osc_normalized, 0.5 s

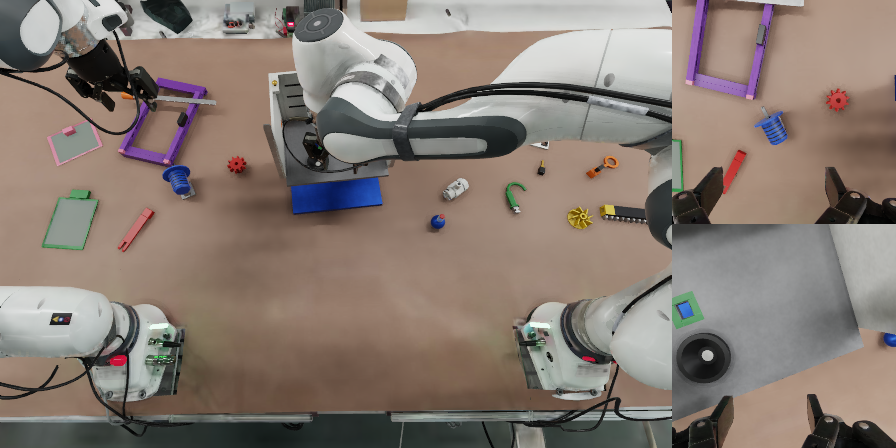R 342 13 247, -5 -9 -99, -21 -97 10, 62. L 437 453 332, 0 0 -100, 1 -100 0, 83. Camera -51 23 935, 35 0 -94, 0 -100 -1

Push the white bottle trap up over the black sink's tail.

[-0.153, -0.169, -0.069, -0.034, 0.052, 0.556, -0.45, 0.000, 0.000, 0.000, 0.000, 0.000, 0.000, -0.91]
